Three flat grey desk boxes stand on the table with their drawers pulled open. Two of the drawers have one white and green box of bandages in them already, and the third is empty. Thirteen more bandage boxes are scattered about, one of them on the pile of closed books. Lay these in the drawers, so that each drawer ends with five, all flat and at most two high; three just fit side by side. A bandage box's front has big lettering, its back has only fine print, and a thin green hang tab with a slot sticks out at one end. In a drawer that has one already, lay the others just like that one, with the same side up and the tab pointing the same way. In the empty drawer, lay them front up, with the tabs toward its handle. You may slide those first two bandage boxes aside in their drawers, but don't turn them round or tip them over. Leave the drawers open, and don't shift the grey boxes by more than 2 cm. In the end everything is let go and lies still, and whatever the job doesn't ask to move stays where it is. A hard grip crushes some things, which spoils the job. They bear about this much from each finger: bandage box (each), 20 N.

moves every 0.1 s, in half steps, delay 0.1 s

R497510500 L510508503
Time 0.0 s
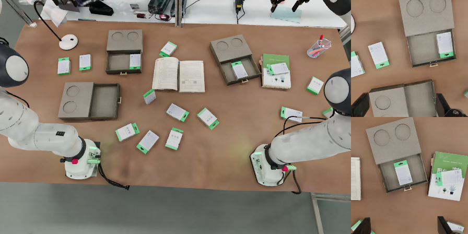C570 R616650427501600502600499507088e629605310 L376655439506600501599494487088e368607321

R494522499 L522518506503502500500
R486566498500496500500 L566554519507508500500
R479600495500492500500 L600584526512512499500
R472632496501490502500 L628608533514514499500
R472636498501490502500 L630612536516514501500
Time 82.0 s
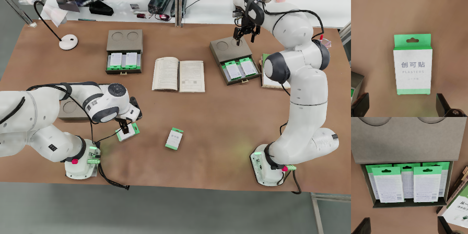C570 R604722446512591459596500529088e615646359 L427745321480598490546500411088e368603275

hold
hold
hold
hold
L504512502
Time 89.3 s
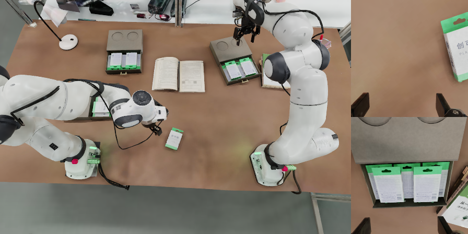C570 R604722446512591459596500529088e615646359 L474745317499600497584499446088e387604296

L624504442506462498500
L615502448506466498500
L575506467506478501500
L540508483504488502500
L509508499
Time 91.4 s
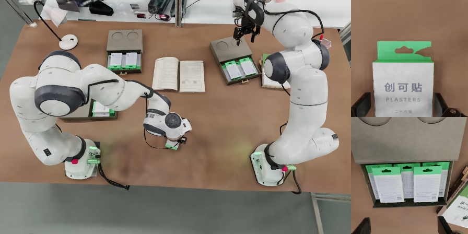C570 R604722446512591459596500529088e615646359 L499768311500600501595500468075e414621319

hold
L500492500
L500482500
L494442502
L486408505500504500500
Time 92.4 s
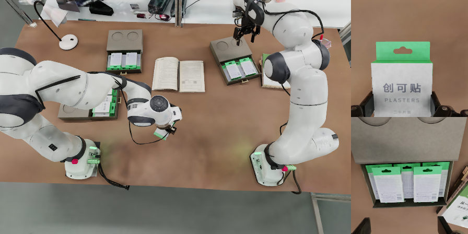C570 R604722446512591459596500529088e615646359 L479746325500600502585501448072e391606303

L382498572499536498500
L382498572499536498500
L379498576499536498500
L381500575499536498500
L382500576499536498500
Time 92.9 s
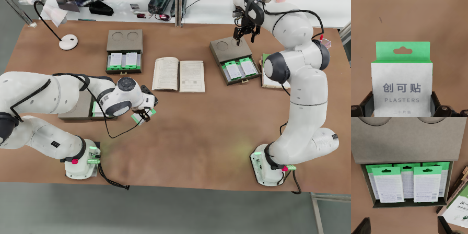C570 R604722446512591459596500529088e615646359 L448746345501600501563500422072e379602290

L381500577500536500500
L381500577500536500500
L381500577500536500500
L381498577500536500500
L379500576500536500500
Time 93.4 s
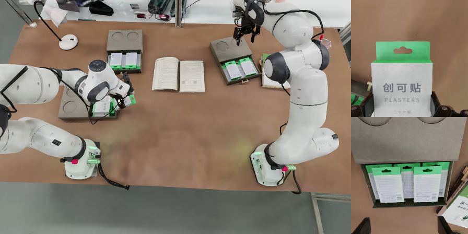C570 R604722446512591459596500529088e615646359 L417746366502600501534500406072e372602289

L379500576500536500500
L385500574500534500500
L394502572498532501500
L429510549498522501500
L458516528497512500500
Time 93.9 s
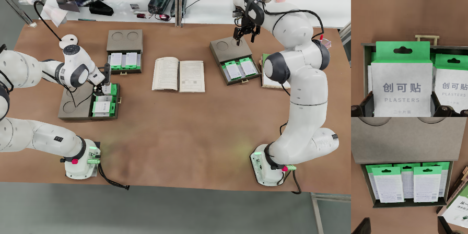C570 R604722446512591459596500529088e615646359 L388746384501600500506500400072e369601296

L489512508499506498500
L495504504
hold
hold
hold
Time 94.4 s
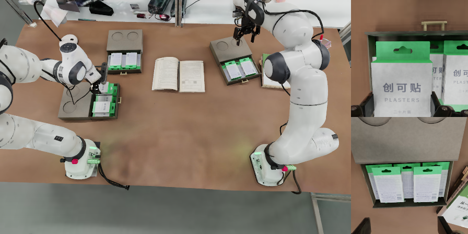C570 R604722446512591459596500529088e615646359 L387748385502600500504500400072e369602301

hold
L502506499
L502512499
L500534500
L501552502
L501552502
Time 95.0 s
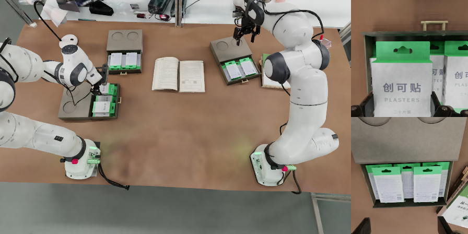C570 R604722446512591459596500529088e615646359 L387754384502600499503499400072e369602305

L500540503
L500524503
L498522501
L500516503
L500510503
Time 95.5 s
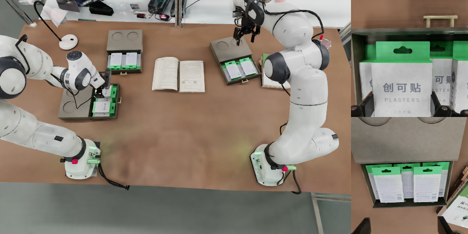C570 R604722446512591459596500529088e615646359 L387761384502600500503500400072e371604314

L500504503501500502507
L500502500501500502507
L499492498500500500505
L499482498
L493442488
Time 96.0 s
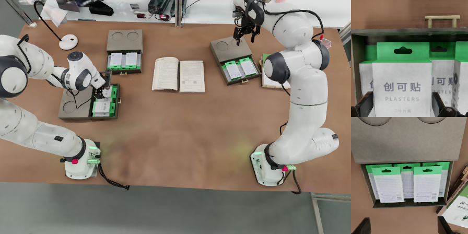C570 R604722446512591459596500529088e615646359 L387760385502600500503500400079e370604308

L489410475
L478380442500500503509
L468376419499500506509
L474380437500498503506
L486386468
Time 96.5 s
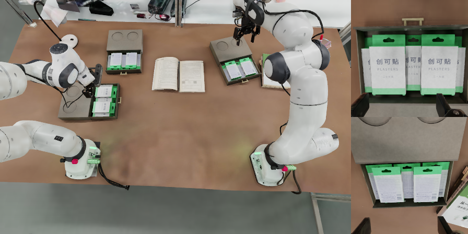C570 R604722446512591459596500529088e615646359 L383731372501600501504501400088e364603277

L495422494
L498454497
L502484499
L500494497
hold
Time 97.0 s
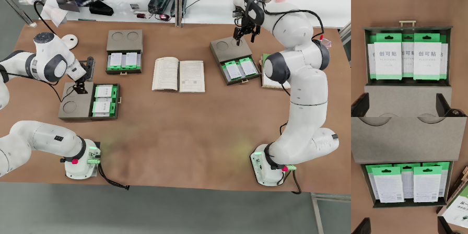C570 R604722446512591459596500529088e615646359 L382720371501600500504500400088e361608262

hold
hold
hold
hold
hold
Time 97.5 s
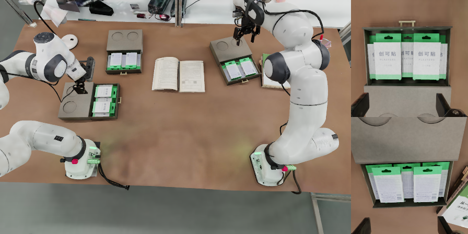C570 R604722446512591459596500529088e615646359 L382720371501600500504500400088e361608262

hold
hold
hold
hold
hold
